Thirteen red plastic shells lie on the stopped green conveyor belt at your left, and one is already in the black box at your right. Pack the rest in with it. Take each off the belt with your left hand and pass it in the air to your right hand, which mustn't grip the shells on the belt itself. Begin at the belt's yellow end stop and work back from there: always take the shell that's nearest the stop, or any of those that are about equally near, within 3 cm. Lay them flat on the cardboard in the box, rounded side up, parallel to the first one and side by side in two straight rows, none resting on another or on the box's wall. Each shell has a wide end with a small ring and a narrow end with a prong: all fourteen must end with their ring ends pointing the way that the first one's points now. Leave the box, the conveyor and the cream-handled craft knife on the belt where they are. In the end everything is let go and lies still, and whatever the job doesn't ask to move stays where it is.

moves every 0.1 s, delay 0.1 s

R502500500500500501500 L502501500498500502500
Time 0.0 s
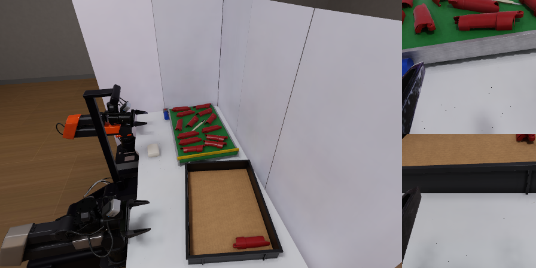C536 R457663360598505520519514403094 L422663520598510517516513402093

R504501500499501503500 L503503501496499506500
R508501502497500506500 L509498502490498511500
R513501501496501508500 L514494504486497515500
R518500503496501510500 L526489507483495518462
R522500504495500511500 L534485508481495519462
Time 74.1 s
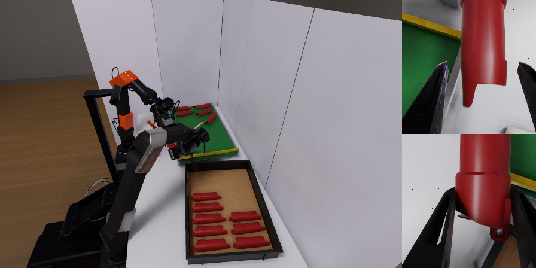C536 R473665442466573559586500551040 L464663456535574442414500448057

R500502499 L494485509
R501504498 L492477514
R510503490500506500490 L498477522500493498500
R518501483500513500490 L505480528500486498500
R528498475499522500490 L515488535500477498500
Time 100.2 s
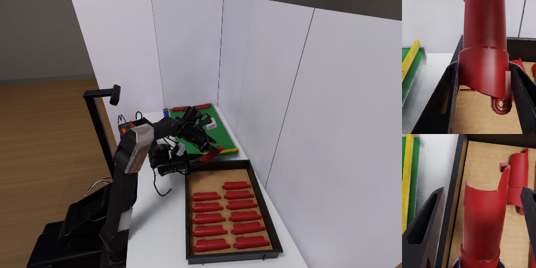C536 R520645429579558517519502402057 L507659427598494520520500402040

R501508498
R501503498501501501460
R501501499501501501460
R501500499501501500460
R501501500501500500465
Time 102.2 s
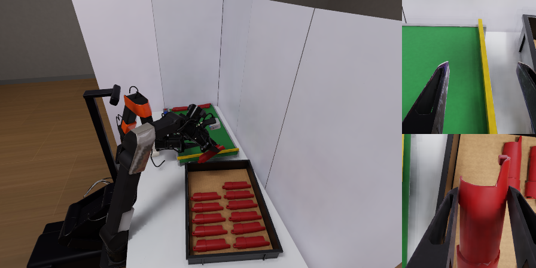C536 R520644425573567515518503402036 L499660462597513520521497402054

R500516491498502510490 L497503574499497509500
R500519491498502511490 L497505574499496510500
R501521491498502511490 L497503574499496509500
R500523491498502511490 L496503574499496509500
R500524491498503511490 L496504575499495509500
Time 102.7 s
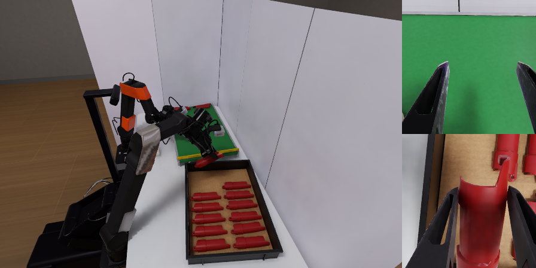C536 R519650422561578513516503401036 L499661492594527520521497402054

R500524491497503511490 L496504574499495509500
R500525491497502511490 L496504574499495509500
R500526492498502511490 L496504574499495509500
R499527492498502511490 L497502574498495508500
R499526492498502510490 L497503574498496508500
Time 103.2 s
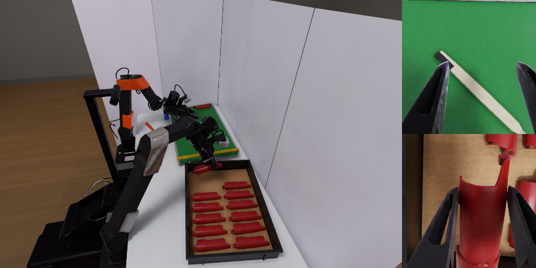C536 R518661418546588509514502401036 L497663525588543521524498403054

R499526491497503510490 L497504574499496508500
R498526491497503511490 L497507575499495509500
R498528492498502511490 L497510574498495510500
R500526493498502510490 L498510570498495509500
R499524492498502510490 L498511565498496508500
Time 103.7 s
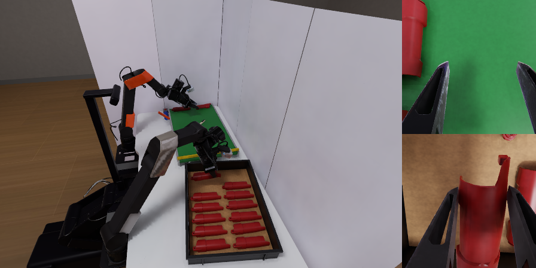C536 R516673415529595505511502401036 L496665561580557522527499404054

R500522494498502508490 L498514552499497506500
R500519494498501507490 L498517543499497505500
R500511496499501504490 L498514522499499504500
R501505498 L499507508
L499503501
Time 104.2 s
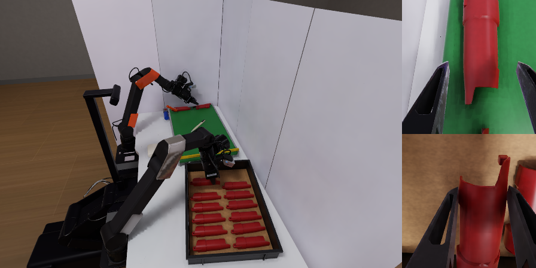C536 R516680413519598502509500400036 L496670581574563523530500405054

hold
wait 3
R500504499 L501506499
R499508498 L502511498
R499512497 L502517497
R499513498 L501524496
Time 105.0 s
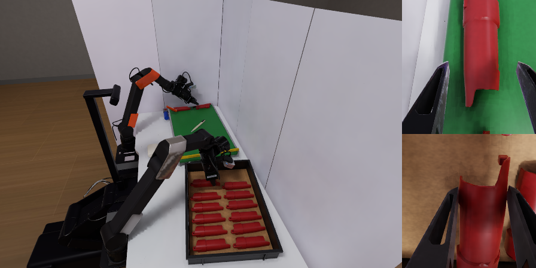C536 R516683412519598502509500400036 L497671581575562523529501404054

R499511498 L499524497
R499510499 L499521498
R499507499 L499515499
R499504499 L499512499
R499501499501499500514 L499507499499499500460
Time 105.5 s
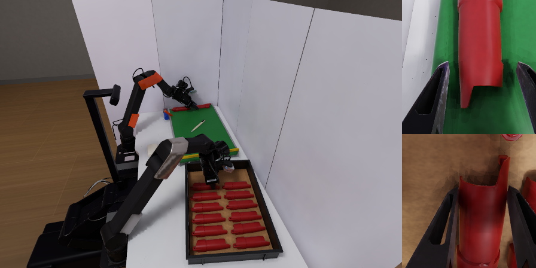C536 R516688412519598502509500400036 L497679580574563523529500404054

R500500500501499500509 L500505498499499500460
R500499500500500500506 L500504498500500501462
L499504499500500501466
R500496500 L499499499499500501466
R500491500 L499495499499500501466
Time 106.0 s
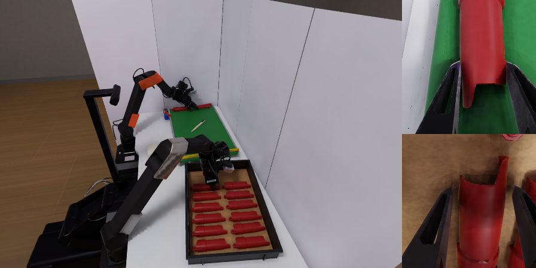C536 R516688412519598503509501400044 L497680580574563523530500405036

R500483500 L499486499
R501478501 L499479499
R494475505502494498513 L498472487502506500490
R487474509504487497513 L496471475503513500490
R478474516506479496508 L493476456502521502490
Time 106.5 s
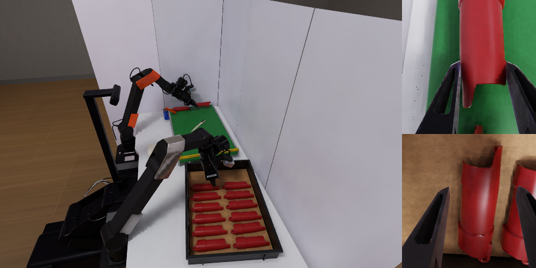C536 R515680412519598504514502401052 L495673577574565519524501403036

R475471524508473494500 L490481444503526503490
R473474528509471493500 L488486438503528504490
R474476528509472493500 L487489437502528504490
R474480528509472493500 L487493437502528505490
R475482529509471493500 L487494437502529505490
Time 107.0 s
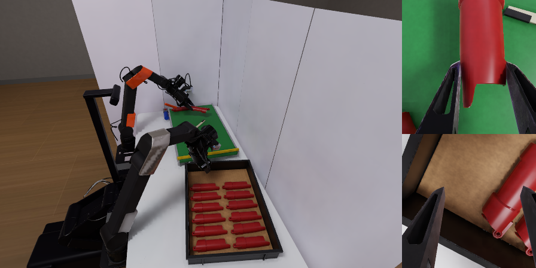C536 R504670424521594527559510420057 L490666549570570488477506403036

R475484529508471494500 L488493437502529504490
R476485529508471494500 L488493437502529504490
R476487530509471494500 L488494437503529505490
R476489530508472494500 L488494437503529505490
R476491531508472494500 L488496436502530504490
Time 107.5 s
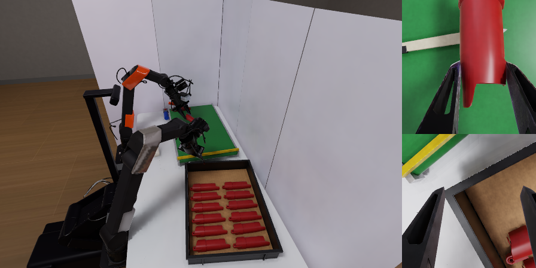C536 R493663438511587549592510462057 L483663518550577460431506428036

R476492532508471494500 L488498436502530505490
R479495532507473495500 L488500440502528505490
R480498532506475496500 L489499444502526505490
R482504530505480497500 L491500453502522504490
R484509529503484498500 L494501461503519503490
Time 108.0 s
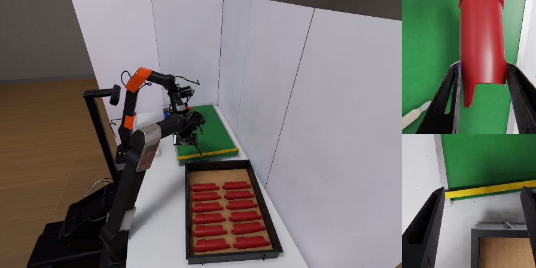C536 R483658453494579562600501509057 L476662489520581445405502468036

R490508517501491499500 L497501479502510502490
R496505507 L500501492
R499503500
hold
hold
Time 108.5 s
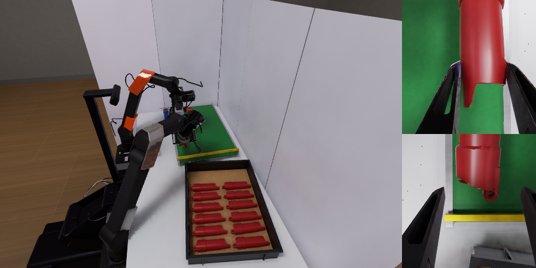C536 R480660459488577562598499520057 L475662481511582445402500481036

hold
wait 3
R498504503
R497508506501500500500
R497512510
R495514512501499500500
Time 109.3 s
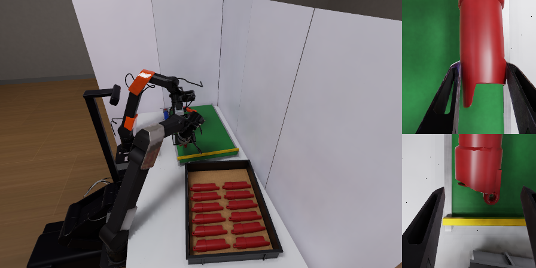C536 R480662460488577563598499520057 L475662481511583445402500481036

R495513513
R496514512
R497510510
R498507507
R499504504499501501460
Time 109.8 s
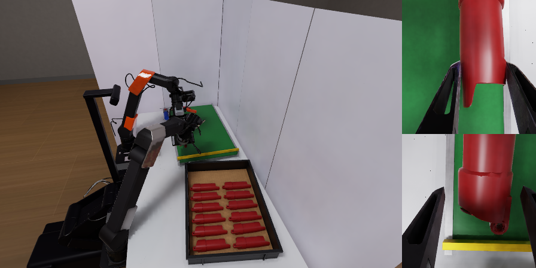C536 R478667465487576564598499522057 L475662481511583445402500481036

R500502502500501500460
R500502501500501500460
R499501501500500500461
R499501500499500500461 L500499500499499500524
R500501501499500500461 L500499500499499500524
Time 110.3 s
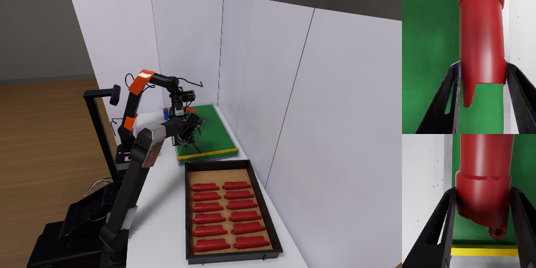C536 R478667466487576564598499521040 L475662481511583445402500481037

R500502500 L500496503500500500520
L498492505
R500504499 L498484509
R500505499 L498478512
R504497491499508501490 L499485523501492501500
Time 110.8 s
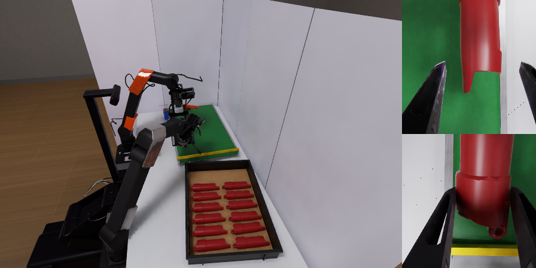C536 R478668466487576563598499521040 L474659483511583445402500481059

R508488483498514502490 L500497532502485503500
R510483476498522502490 L496505545503477506500
R514485473497528501490 L495506554504472507500
R513488471496529501490 L494506559505471507496
R512490472497529502490 L495506559505471508500
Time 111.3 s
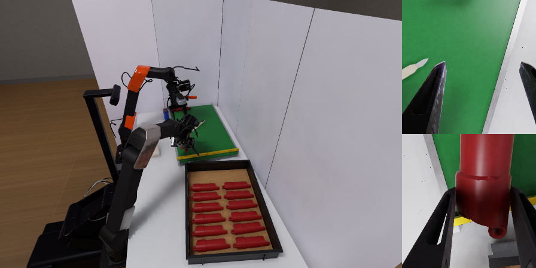C536 R482666456504581559599505486040 L473657503521587455414494449058

R513493473497530502490 L496507560504470508500
R513495473496530502490 L496508560504470508500
R512497473496529503490 L496509560505471508500
R511500474496529503490 L496510560505471508500
R512504474495530503490 L497510561504471508500
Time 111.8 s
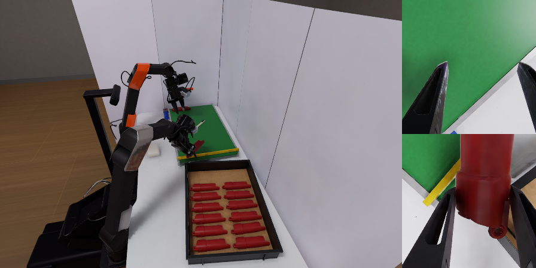C536 R488665443528585544577507436040 L472660532528593476452492413056

R512506474495529503490 L497510561504471508500
R512510475495529503490 L499512562504471508500
R514513475495530503490 L500514561504472507500
R513520477495528504490 L502515557504475507500
R512525478495526503490 L503516552503477506500
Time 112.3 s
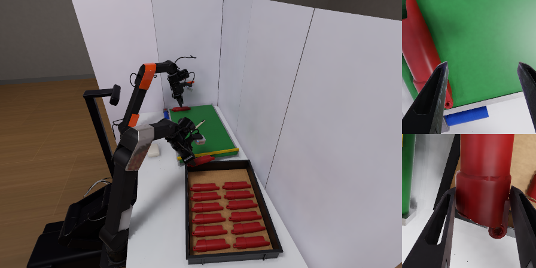C536 R493669431539590520537505407040 L471664559523597495497495400056

R510531483495518502490 L506517541502483504500
R507535488496512502490 L506518532502489504500
R504523494498506502490 L505511516501495502500
R501509497 L503505504
hold
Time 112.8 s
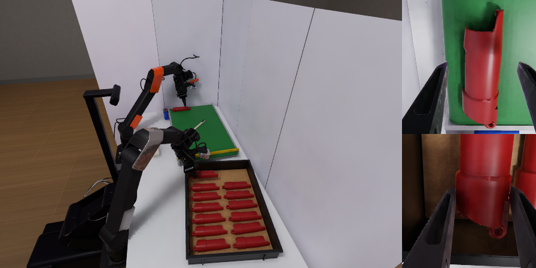C536 R497682424538592503509500400040 L474672577516599504524500403056

hold
hold
hold
hold
hold
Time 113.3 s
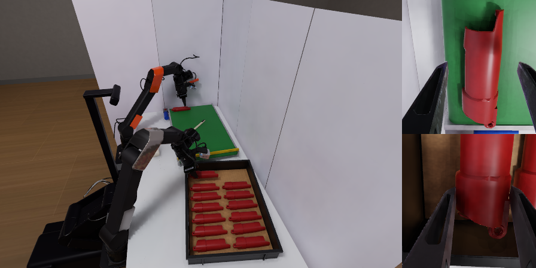C536 R497682424538592503509500400040 L474672577516599504524500403056

hold
R499503500 L502504499499501500500
R499507500500499500490 L503509499
R498511500 L503515499
R498514499 L503518498
R498513500 L503516498
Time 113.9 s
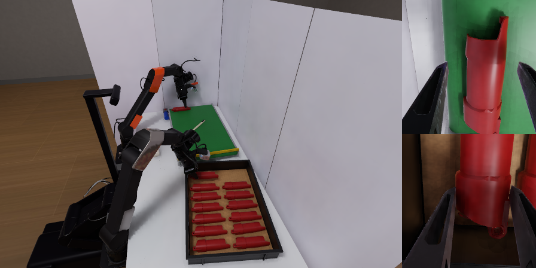C536 R497683424539592504509501400040 L475675578516599504524500403056

R498512500 L503514499
R499509500 L502510499
R499508500 L501507498
R499505500500499500514 L501503499500501500460
R499503500500499500509 L501501499500501500460
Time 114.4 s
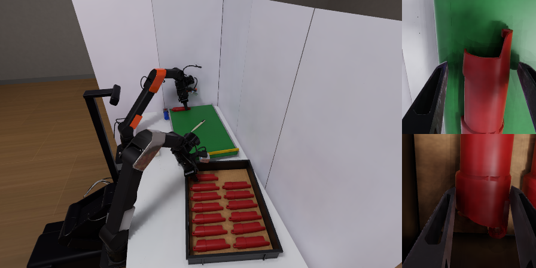C536 R497687424539592505509501400040 L476681578516599504524500403048

R499502499500499501507 L500501498500500500460
L500501498500500501465
R499497499 L500497498500501501465
R499493500 L501492499500501500465
R499484500 L502484500
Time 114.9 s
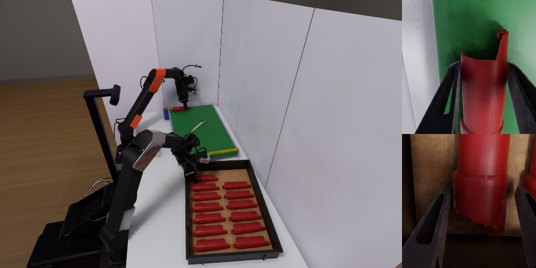C536 R497688423538592504509501400048 L476680577516599504524500403036

R500477501 L501479500
R496470507501498496510 L499479491
R491467513502497492510 L496481482501499498490
R480468525504494485506 L497483463501499496490
R472470535506492480500 L500481451502499493490
